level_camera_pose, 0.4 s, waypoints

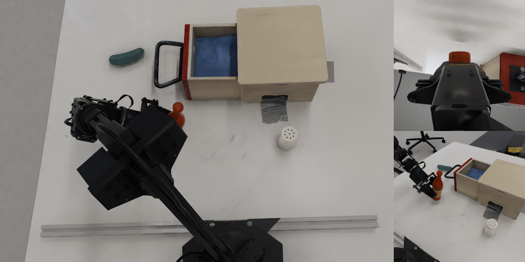R -106 689 242, 79 61 -1, -9 13 99, 31. Camera 742, -8 94 32, 100 9 0
R474672310579561499491513599031

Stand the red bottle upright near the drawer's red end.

R473673309589543514485500599000
